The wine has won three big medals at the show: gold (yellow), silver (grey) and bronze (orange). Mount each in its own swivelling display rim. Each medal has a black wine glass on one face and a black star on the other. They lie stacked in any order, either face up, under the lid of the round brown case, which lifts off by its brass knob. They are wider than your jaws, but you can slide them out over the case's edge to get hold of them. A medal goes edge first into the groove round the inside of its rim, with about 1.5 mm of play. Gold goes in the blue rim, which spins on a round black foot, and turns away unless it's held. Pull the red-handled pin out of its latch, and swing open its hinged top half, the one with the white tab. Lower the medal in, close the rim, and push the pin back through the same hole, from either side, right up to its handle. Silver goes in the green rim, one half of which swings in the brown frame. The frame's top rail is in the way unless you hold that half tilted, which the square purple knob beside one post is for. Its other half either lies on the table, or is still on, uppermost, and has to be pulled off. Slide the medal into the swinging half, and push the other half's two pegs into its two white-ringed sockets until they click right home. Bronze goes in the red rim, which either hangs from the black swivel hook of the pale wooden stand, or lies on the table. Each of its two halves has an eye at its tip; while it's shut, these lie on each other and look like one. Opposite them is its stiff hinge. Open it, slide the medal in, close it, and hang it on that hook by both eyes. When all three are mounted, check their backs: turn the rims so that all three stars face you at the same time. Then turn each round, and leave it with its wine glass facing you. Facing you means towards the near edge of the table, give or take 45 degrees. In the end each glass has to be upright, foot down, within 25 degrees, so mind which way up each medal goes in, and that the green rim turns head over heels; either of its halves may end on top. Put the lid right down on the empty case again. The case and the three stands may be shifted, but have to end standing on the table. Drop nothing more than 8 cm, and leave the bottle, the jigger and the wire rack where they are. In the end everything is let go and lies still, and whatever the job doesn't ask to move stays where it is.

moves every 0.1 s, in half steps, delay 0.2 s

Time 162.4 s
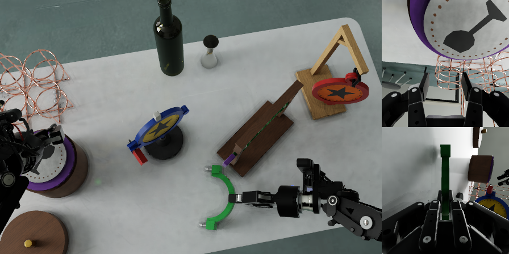C572 R531746282409541508459409504013e618677242 L418713319495582556597492521054e407643225

L468512513497490508500
L478510513497494506500e511490522
Re499508490 L482508510497496504500e510486518
Re500508488 L494502511
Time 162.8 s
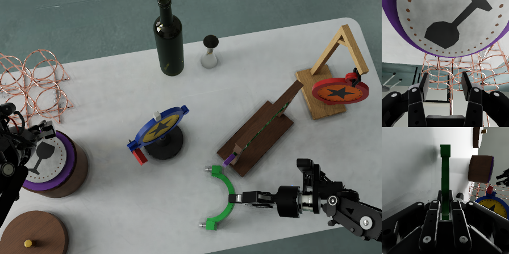C572 R531746282409541508459409504013e618678242 L412716320487584553596497528054e408643228

L503506509
L503514505
L501514504500500500500
L502514502
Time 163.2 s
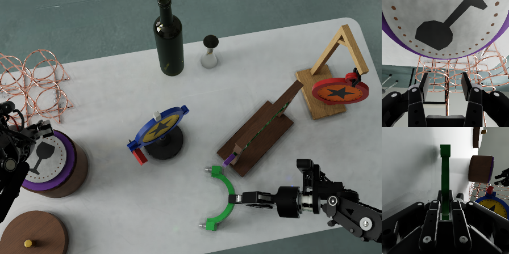C572 R531746282409541508459409504013e617678241 L410717321485584553596499530054e409642230

L504514503e506494511
L504510503e504490511
L503496509
L505494509
